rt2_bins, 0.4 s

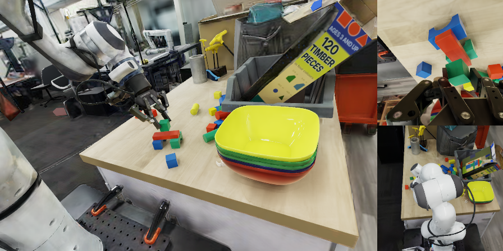R 389 -33 87, -11 -52 -85, 98 -22 0, 40. Camera -24 -416 356, 72 50 -48, 47 -86 -19

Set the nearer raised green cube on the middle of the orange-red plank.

0 127 129 120 128 128 127 254
